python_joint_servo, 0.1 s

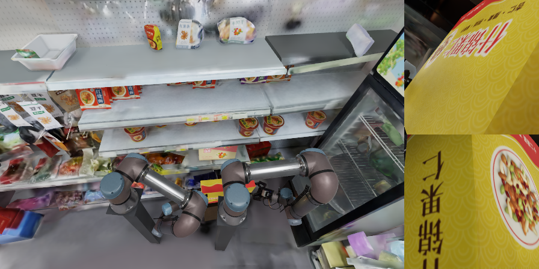R joints 8 -11 104 -114 -59 -170, 301 -481 -559, 40 87 -29, -91 41 -3, 88. L joints -17 25 99 -286 -38 -42, 222 -131 -536, 57 -80 -19, 67 59 -46, 88. Camera -369 -174 851, 64 6 -77, 10 -100 0
right.servo_j([0.142, -0.189, 1.812, -1.982, -1.027, -2.970])
right.gripper.move(0.088)
left.servo_j([-0.303, 0.443, 1.736, -4.998, -0.672, -0.730])
left.gripper.move(0.088)

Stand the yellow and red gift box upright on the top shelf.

right.servo_j([0.189, -0.330, 1.845, -1.883, -0.981, -2.899])
right.gripper.move(0.087)
left.servo_j([-0.115, 0.253, 1.881, -4.971, -0.900, -0.667])
left.gripper.move(0.087)
